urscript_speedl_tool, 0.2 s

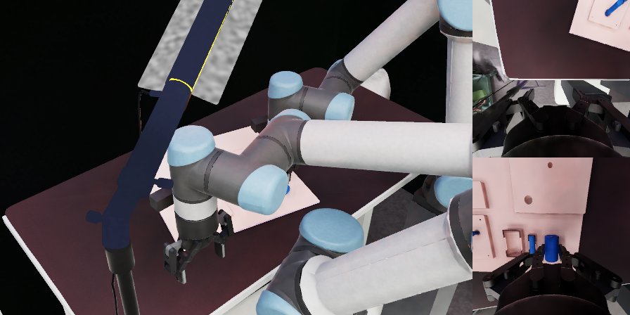R 108 886 1050, 0 100 0, 89 0 45, 30. L -71 775 667, 1 100 0, 75 -1 66, 85. Camera 925, 0 61 79, 100 1 0

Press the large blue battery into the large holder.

speedl(in_tool([0.002, 0.001, 0.002, 0.00, 0.00, 0.00]), a=5) # right
rq_move(255) # right
speedl(in_tool([0.000, 0.000, 0.000, 0.00, 0.00, 0.00]), a=5) # left
rq_move(0) # left
